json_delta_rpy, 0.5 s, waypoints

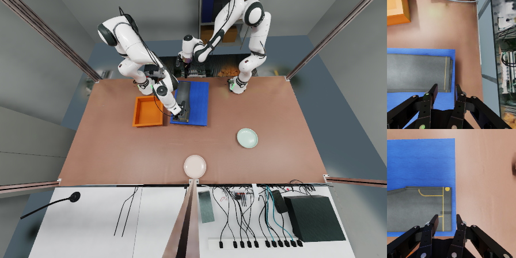R 431 -127 180, 1 13 -99, 100 -9 0, 44. L -44 -66 183, -1 -14 -99, -100 9 0, 44. Camera 869 25 1051, -34 -2 -94, 0 100 -2

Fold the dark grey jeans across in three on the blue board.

{"right": {"position": {"x": 1.0, "y": 3.5, "z": -51.7}, "rotation": {"roll": 0.0, "pitch": -0.5, "yaw": 0.1}, "grip": 0.43}, "left": {"position": {"x": -2.9, "y": -13.6, "z": -52.1}, "rotation": {"roll": -0.5, "pitch": -0.1, "yaw": 0.5}, "grip": 0.42}}
